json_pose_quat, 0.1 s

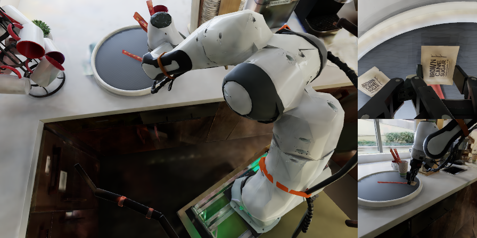R 694 29 52, 25 2 -97, -9 100 0, 45. Camera 115 271 817, 35 -22 -91, -55 -84 -1
{"arm": {"position": [0.694, 0.029, 0.052], "rotation": [0.128, -0.044, 0.991, 0.006], "gripper": 0.045}}

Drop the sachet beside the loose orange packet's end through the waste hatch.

{"arm": {"position": [0.670, -0.006, 0.094], "rotation": [0.110, 0.003, 0.994, -0.001], "gripper": 0.034}}
